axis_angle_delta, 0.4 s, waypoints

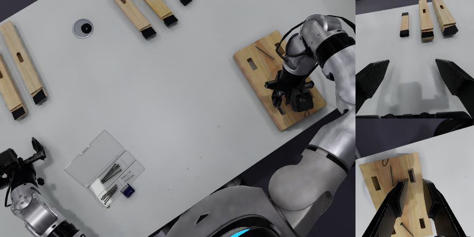R 130 -308 63, -34 16 -93, 34 94 3, 26. L 415 278 32, 84 -1 -53, -8 -99 -10, 85. Camera 142 -9 773, 14 -10 -98, -58 -81 0

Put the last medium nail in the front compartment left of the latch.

right position: -1.4 -5.2 -0.1; rotation: -0.37 0.16 0.91 5.7; gripper: 2.6
left position: 0.0 0.0 0.0
